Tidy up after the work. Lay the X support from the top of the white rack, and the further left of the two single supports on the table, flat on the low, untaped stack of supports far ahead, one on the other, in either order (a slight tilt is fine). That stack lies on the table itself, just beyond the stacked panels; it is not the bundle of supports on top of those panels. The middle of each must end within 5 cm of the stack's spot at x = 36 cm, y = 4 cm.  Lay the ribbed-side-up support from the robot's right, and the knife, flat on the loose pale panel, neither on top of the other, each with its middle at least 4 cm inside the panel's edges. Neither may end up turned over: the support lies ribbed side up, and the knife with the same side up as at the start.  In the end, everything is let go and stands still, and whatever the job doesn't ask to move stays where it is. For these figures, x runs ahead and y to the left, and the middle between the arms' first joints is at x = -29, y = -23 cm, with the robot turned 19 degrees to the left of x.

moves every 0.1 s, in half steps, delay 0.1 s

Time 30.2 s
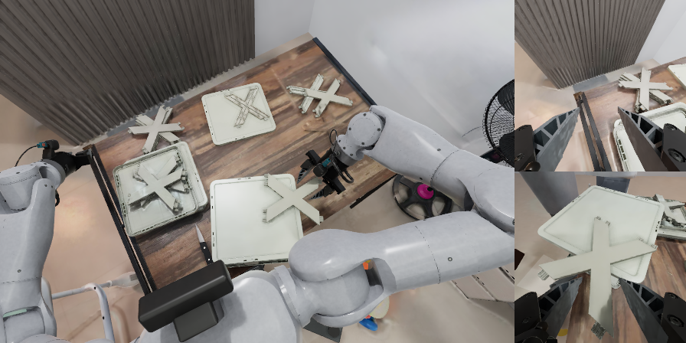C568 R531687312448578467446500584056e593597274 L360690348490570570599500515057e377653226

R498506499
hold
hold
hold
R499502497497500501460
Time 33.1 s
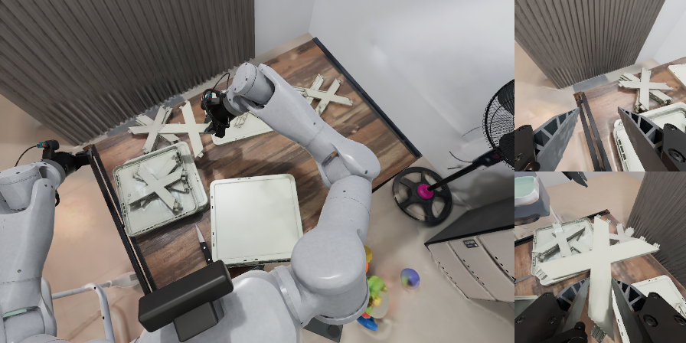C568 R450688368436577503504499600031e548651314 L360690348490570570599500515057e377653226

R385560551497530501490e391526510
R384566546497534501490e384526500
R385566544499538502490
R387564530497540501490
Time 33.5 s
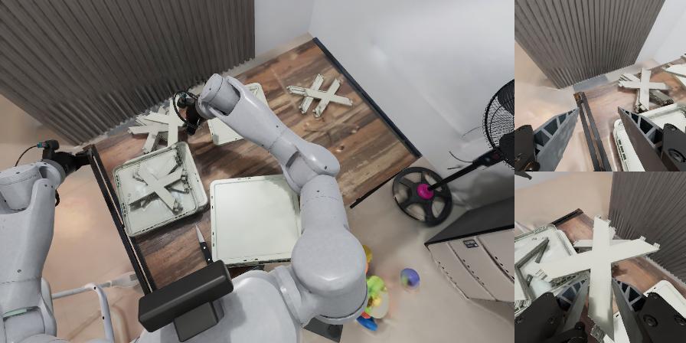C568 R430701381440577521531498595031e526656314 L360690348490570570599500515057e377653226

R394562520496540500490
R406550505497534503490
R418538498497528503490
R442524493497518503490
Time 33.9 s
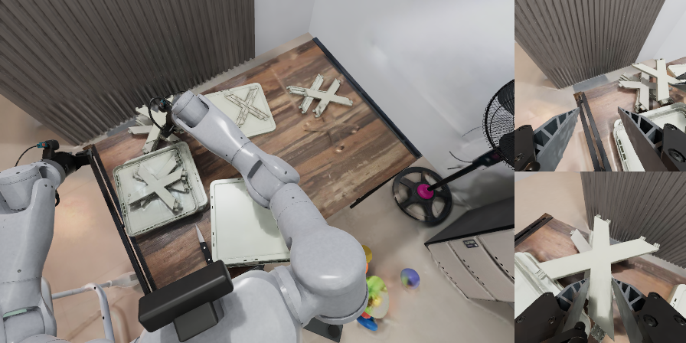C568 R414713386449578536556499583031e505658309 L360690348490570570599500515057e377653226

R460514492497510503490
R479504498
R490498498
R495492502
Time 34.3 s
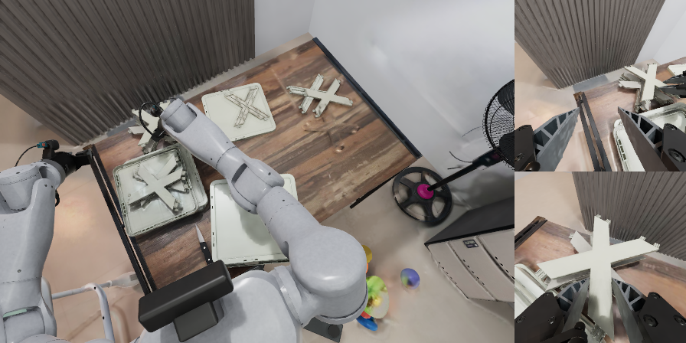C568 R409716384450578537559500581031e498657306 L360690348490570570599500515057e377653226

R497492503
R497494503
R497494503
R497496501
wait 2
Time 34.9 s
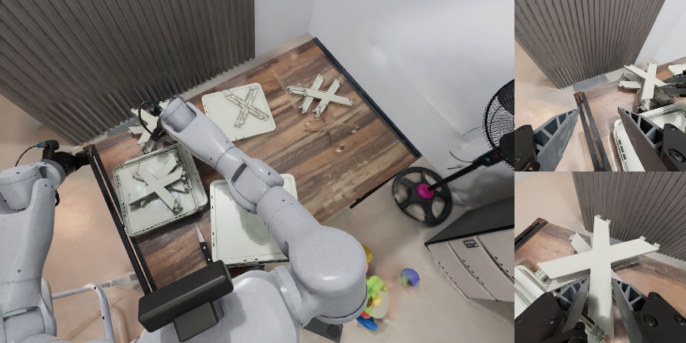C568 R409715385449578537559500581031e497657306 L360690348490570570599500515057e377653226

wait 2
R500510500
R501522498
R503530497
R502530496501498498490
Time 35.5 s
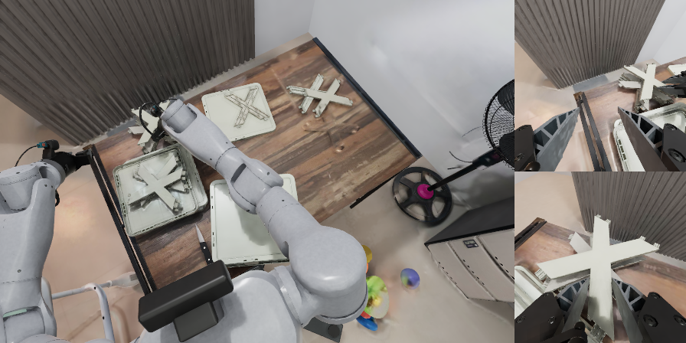C568 R409718385449577537559501580031e497657306 L360690348490570570599500515057e377653226

R502524496
R501516498
R500506500
hold
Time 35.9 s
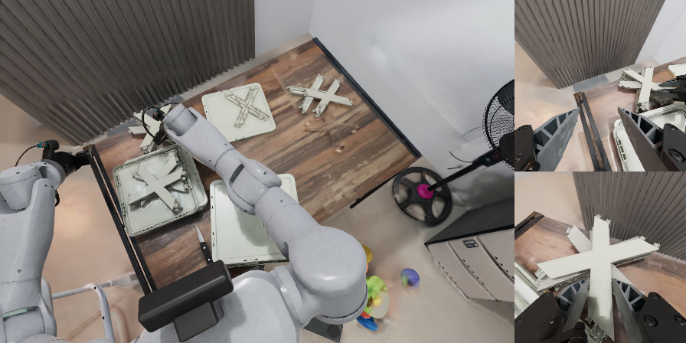C568 R409722384449578537559500581031e496657306 L360690348490570570599500515057e377653226

hold
hold
R500500500500498500526
R500500500500500500526
R503488499501498498522
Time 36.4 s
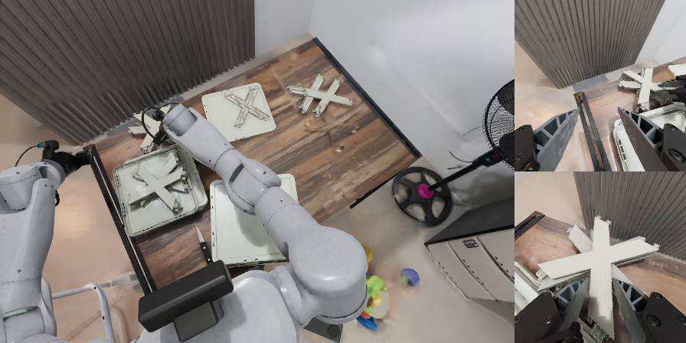C568 R409721384449578537559500581052e496657306 L360690348490570570599500515057e377653226

R501478492498492499500
R503462473496476498500
R511454455497464497500
R518446432499448493500
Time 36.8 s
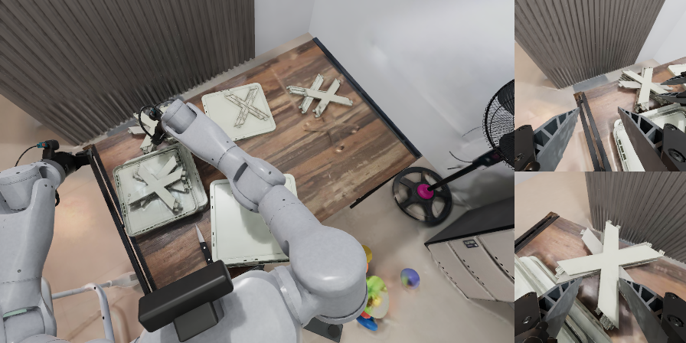C568 R408713377444579526544502590056e502656309 L360690348490570570599500515057e377653226

R525450411498434490500
R533452403498428490500
R538456401500428489500
R542466396500428489500
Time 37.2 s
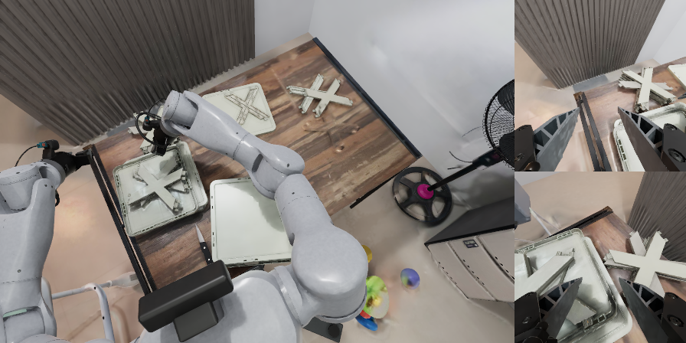C568 R412704354444583493494505600056e512652315 L360690348490570570599500515057e377653226

R542472392502426490500
R546482389502426490500
R545486386502428490500e509458519
R547494385502428490500e504458517
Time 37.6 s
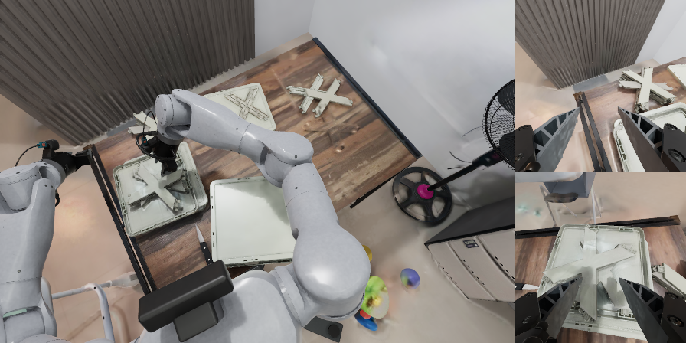C568 R420700329461585466444507582056e516645319 L360690348490570570599500515057e377653226

R553498388504426491500
R553504386503424493500
R552510383501424494500
R553518388500424496500e474470504
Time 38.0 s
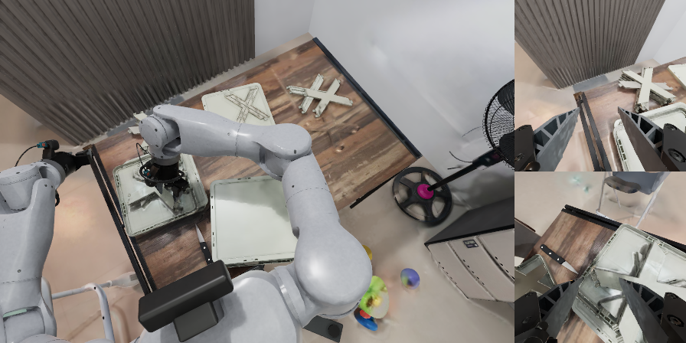C568 R431701306488587453409510541056e514639321 L360690348490570570599500515057e377653226

R556524391500422496500e466464503
R560530411502424494500
R559532414499424493500
R552538431496430494500
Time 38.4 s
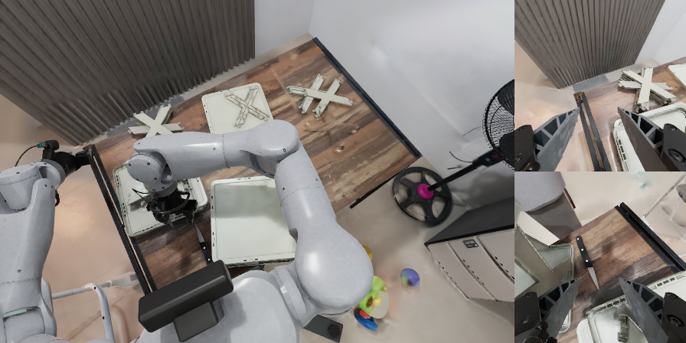C568 R443706286518587454402513487056e507636320 L360690348490570570599500515057e377653226

R546540444496436494500e447482486
R539536469496450494500e455480487
R532534486498458495500
R521528496497476497500
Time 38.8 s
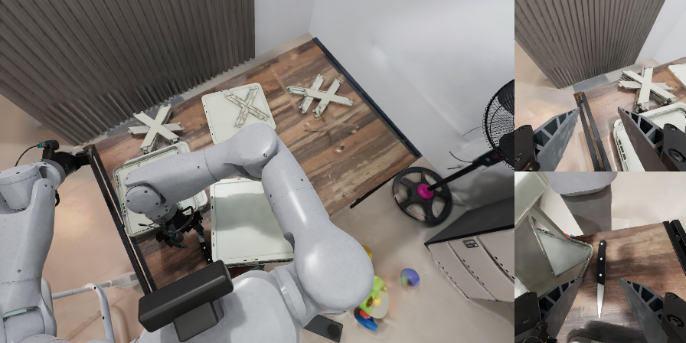C568 R451714279537585462414515451056e499634318 L360690348490570570599500515057e377653226

R514522493497488497500
R510512498e486478498
R505506498e487474501
R501500509
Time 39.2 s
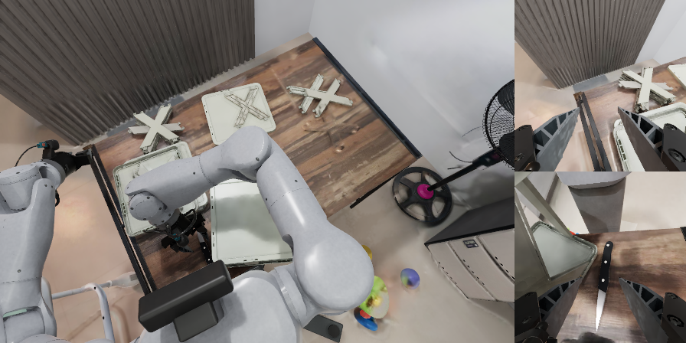C568 R453717278540584463417516446056e496634317 L360690348490570570599500515057e377653226

hold
hold
hold
hold
R500514500500502500483
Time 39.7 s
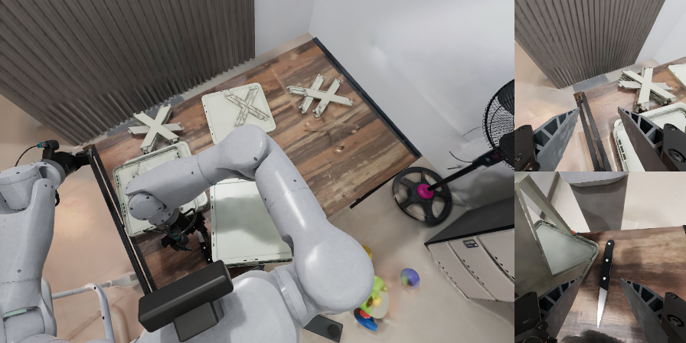C568 R453717278540584463417516446056e496632317 L360690348490570570599500515057e377653226

R502528501500504500483
R505542498500506500491e489496495
R506550496500508500500e485494494
R505542504
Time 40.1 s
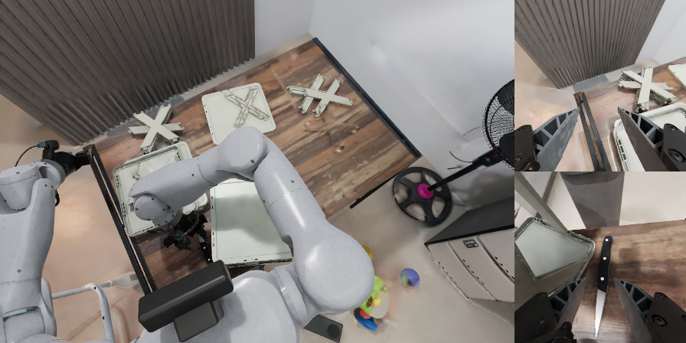C568 R453724278538584461415515450040e495633316 L360690348490570570599500515057e377653226

R501536503
R501526498
R502518496e482488492
R502508496e483482495
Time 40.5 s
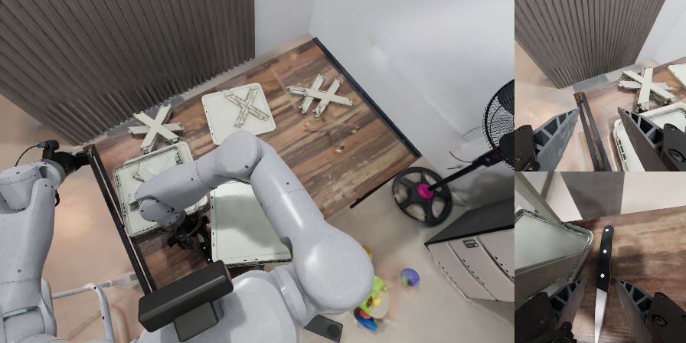C568 R454730277538584460414515451040e493634315 L360690348490570570599500515057e377653226

R500502504
hold
hold
hold
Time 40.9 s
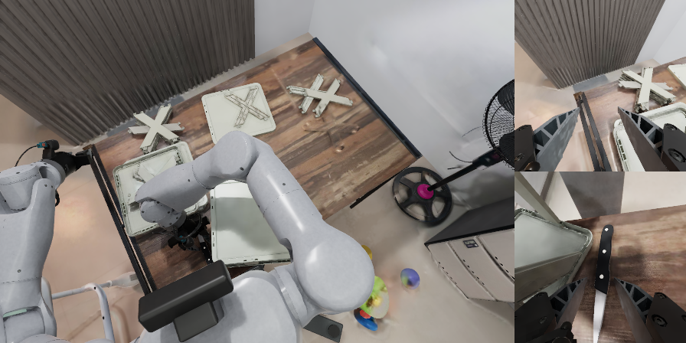C568 R454730278538584461415516450040e491632314 L360690348490570570599500515057e377653226

hold
R500500500500502500460
R500500500500502500460
R502500501500500500475
R502500501500500500481e494492498
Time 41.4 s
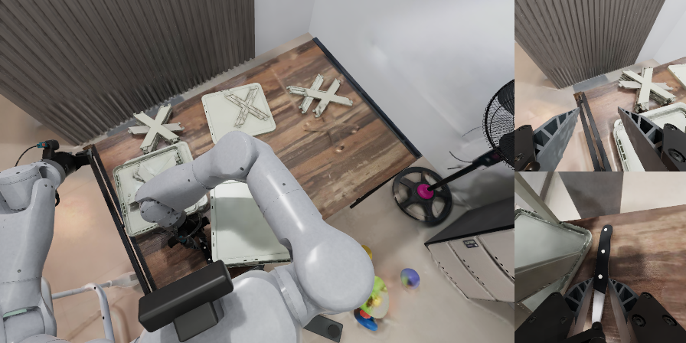C568 R453730278538584461415516451020e491632314 L360690348490570570599500515057e377653226

R502500501500500500481e494492498
R501500503500498500481
hold
hold
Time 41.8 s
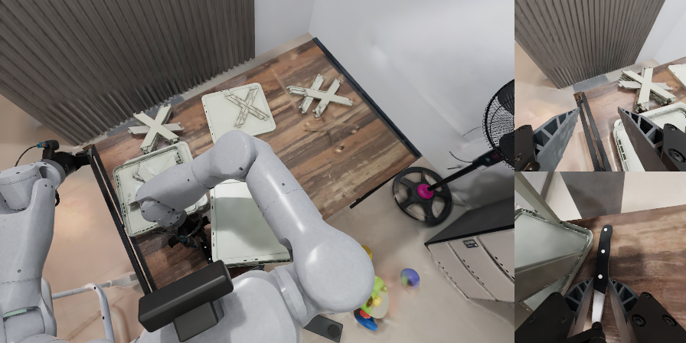C568 R454730278538584461415516450020e491631314 L360690348490570570599500515057e377653226

hold
hold
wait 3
R497494501
R497486503
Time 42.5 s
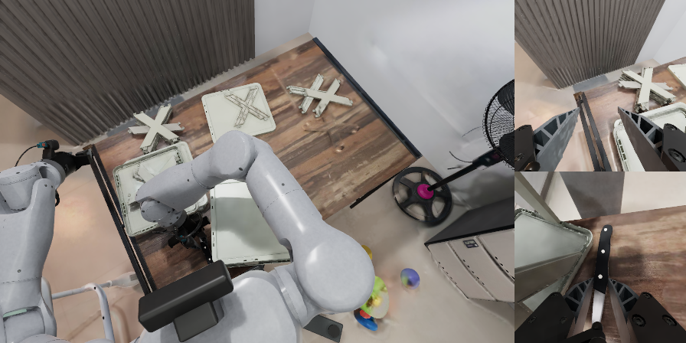C568 R454730278538584461415516450020e490630314 L360690348490570570599500515057e377653226

R494472504
R489462504e491460501
R489462506e489456500
R492466509
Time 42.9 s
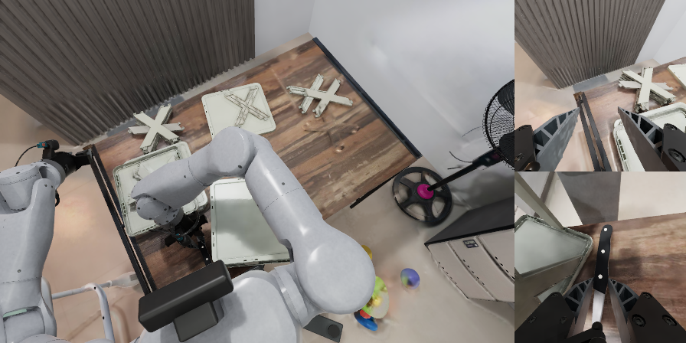C568 R452724279538584460414515451020e490626314 L360690348490570570599500515057e377653226

R496480505
R497492501
hold
hold
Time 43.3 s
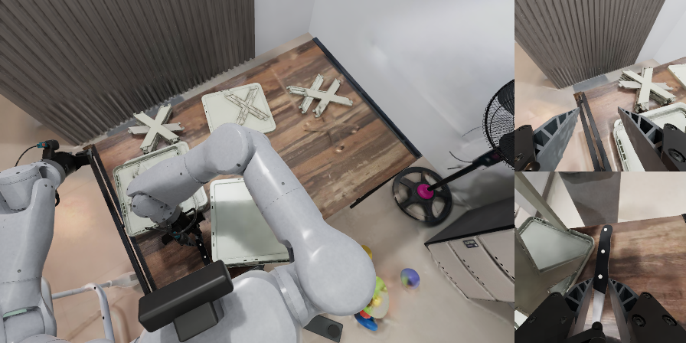C568 R451721279538584461415516450020e489623314 L360690348490570570599500515057e377653226

R495486496
R492474494
R489456500500504500490
R489442504500508500490e502444501
R482430527501530503490e521432511
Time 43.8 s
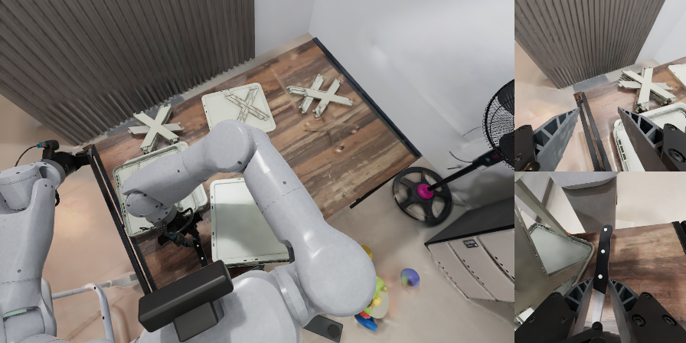C568 R450713277537583458413515453020e491618316 L360690348490570570599500515057e377653226

R476426551506548502490
R472430575505566504490
R471436583502576505490
R480452596502580505490
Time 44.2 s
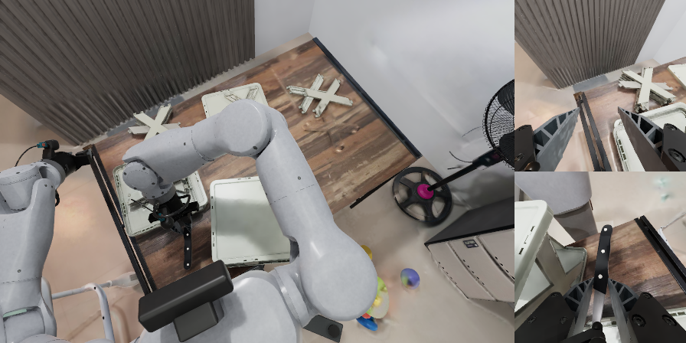C568 R444699289515584448401514495020e501608319 L360690348490570570599500515057e377653226

R486462598502578505490
R494476604501580503490
R500486607501580503490
R508498612503580503490
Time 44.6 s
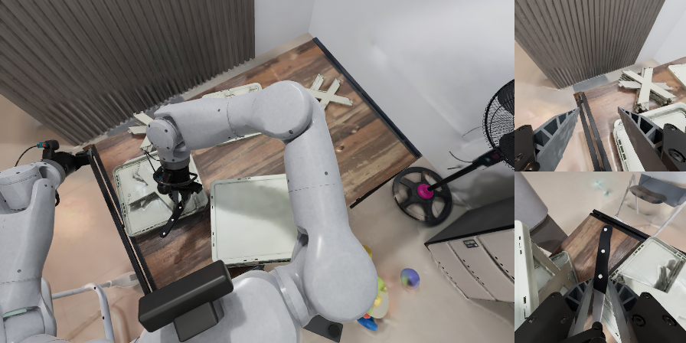C568 R440694309483585450414512550020e518605323 L360690348490570570599500515057e377653226

R512502614503580503490
R520510615503578503490
R524516617503578503490
R527526618502580501490
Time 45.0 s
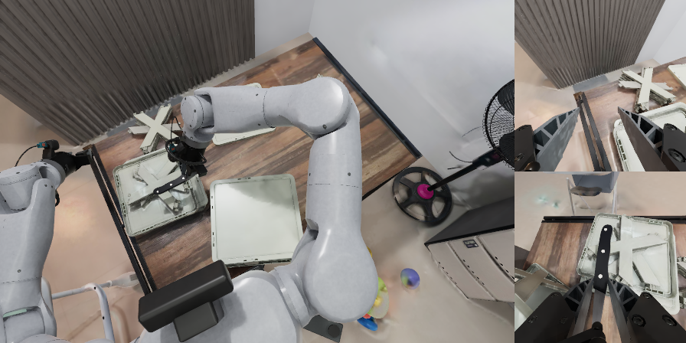C568 R442695332457585471455507589020e534607324 L360690348490570570599500515057e377653226

R532532618502580501490e565546495
R534536617502578501490e557552494
R537542616501580503490
R541548618502580501490
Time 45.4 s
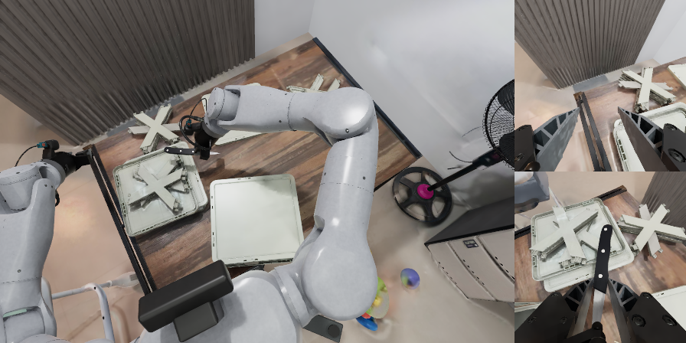C568 R447702358447585502511504599020e543614324 L360690348490570570599500515057e377653226

R545550617503578499490
R546552616501578498490
R546552616501578498490
R539550602502570496490
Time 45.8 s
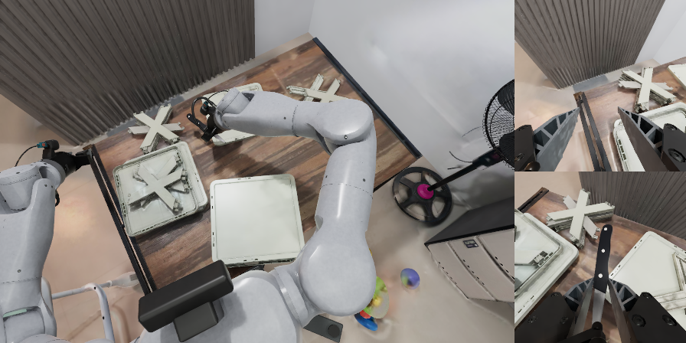C568 R457710383458585533565502576020e543624324 L360690348490570570599500515057e377653226

R532546588502564496490
R524538567501552498490e459550500
R517532551501542498490e460544498
R509530530500528500490
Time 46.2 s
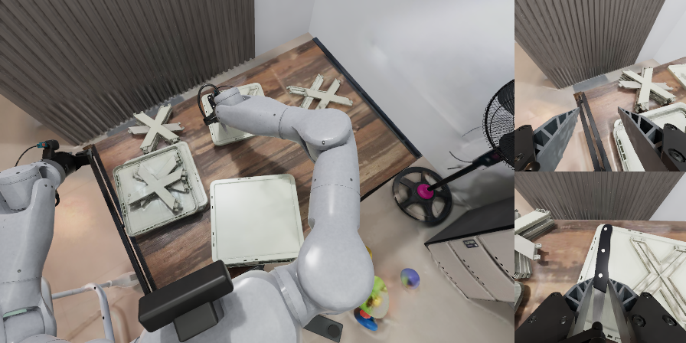C568 R463717399476585547589500545020e536631324 L360690348490570570599500515057e377653226

R501526518500516500490
R499514506500508500490
R500506500
hold
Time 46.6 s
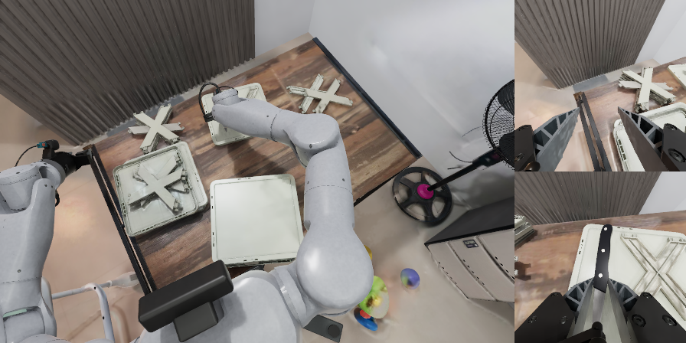C568 R463720402480585549592500538020e532635324 L360690348490570570599500515057e377653226

hold
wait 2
R501512498
R501522498
R500530496
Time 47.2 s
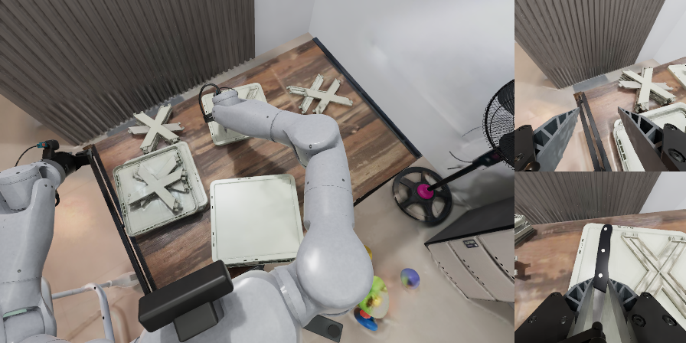C568 R463722401479585549593500538020e532636323 L360690348490570570599500515057e377653226

R500532496
R501524498
R501516498
R500508500
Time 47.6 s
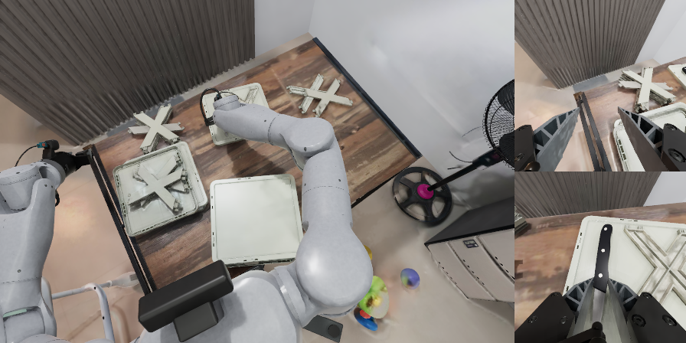C568 R463726401480585549593500538020e530638323 L360690348490570570599500515057e377653226

R500506500
hold
hold
hold
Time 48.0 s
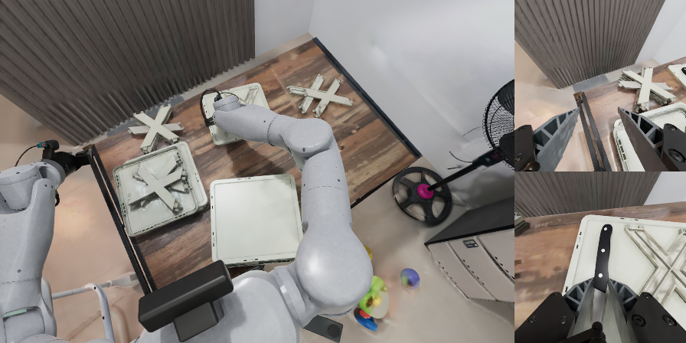C568 R463727401480585549593500538020e530638323 L360690348490570570599500515057e377653226

R501500498498500499521
R501500498498500499521
R500488500500500500516
R500476500
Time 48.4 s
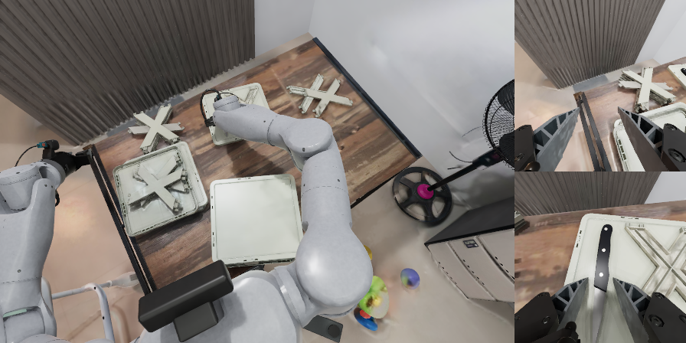C568 R463726401480585549592500538039e531637323 L360690348490570570599500515057e377653226

R504452495
R506434492500502500500
R509422489
R511418485
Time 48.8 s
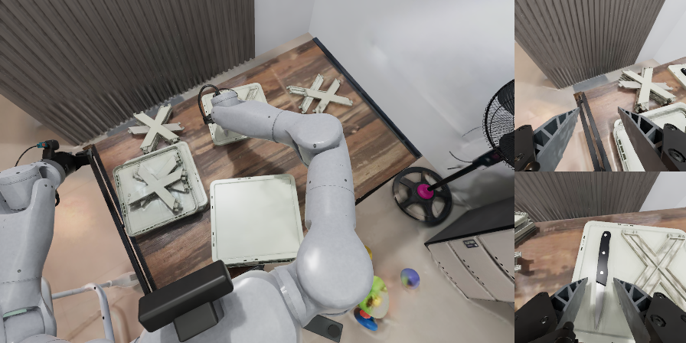C568 R464716398481585549593499538039e536633324 L360690348490570570599500515057e377653226

R514434482
R515450480
R514478482
R510494487
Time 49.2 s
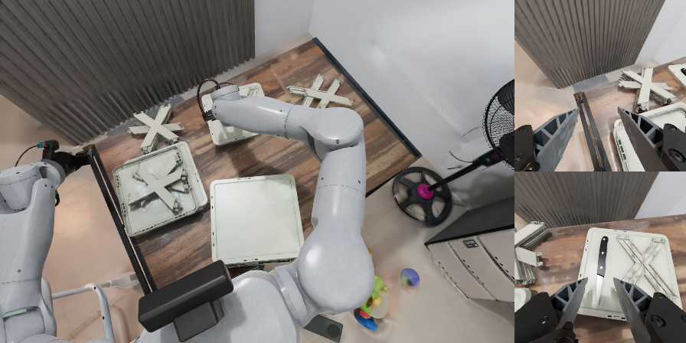C568 R466707394480585549593500538039e542628323 L360690348490570570599500515057e377653226

R506500492
R503500497
hold
hold
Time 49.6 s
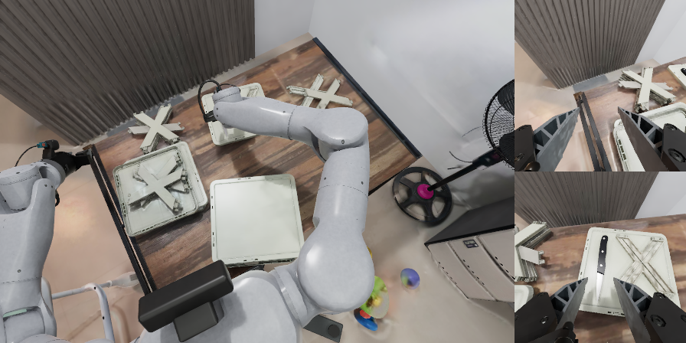C568 R466707393480585549593500538039e544628323 L360690348490570570599500515057e377653226

hold
hold
hold
hold
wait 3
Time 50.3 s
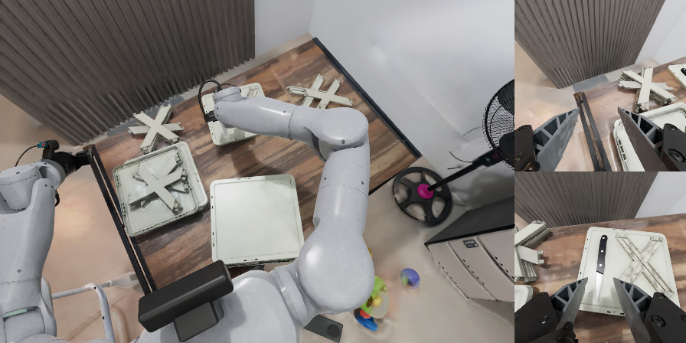C568 R467707393480585549593500537039e544628323 L360690348490570570599500515057e377653226

hold
hold
hold
hold
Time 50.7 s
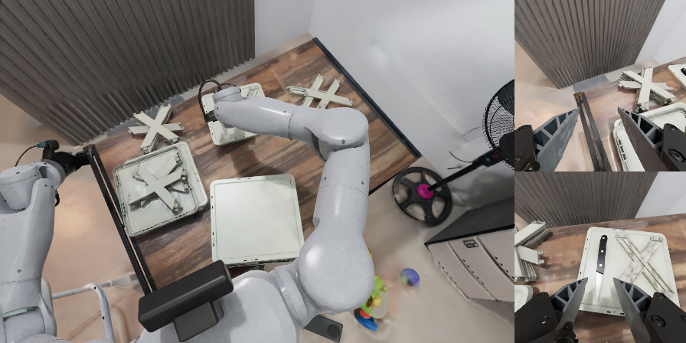C568 R467707393480585549593500537039e544628323 L360690348490570570599500515057e377653226

hold
hold
hold
hold
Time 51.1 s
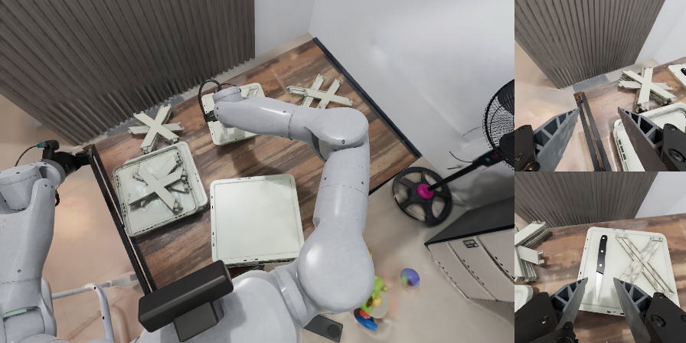C568 R467707393480585549593500537039e544628323 L360690348490570570599500515057e377653226

done
